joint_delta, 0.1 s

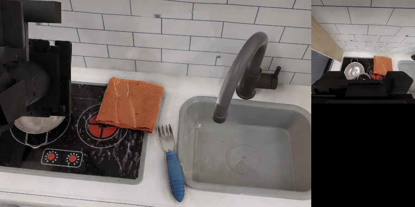R joints 6 87 55 -13 3 3, 386 34 104, 71 2 -70, 4 -100 0, 40. Camera 74 -158 586, 55 5 -83, 10 -100 0

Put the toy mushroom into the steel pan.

R546540534512546544460
